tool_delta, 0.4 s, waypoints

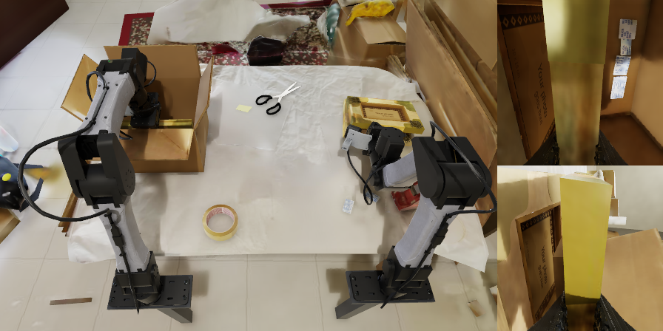R 391 750 635, 17 25 95, 5 -97 24, 17. L -286 679 593, 1 97 24, 0 -24 97, 19. Camera 844, -1 84 55, 100 1 0

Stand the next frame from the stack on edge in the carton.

R511533480502510500483 L501501497501500500515
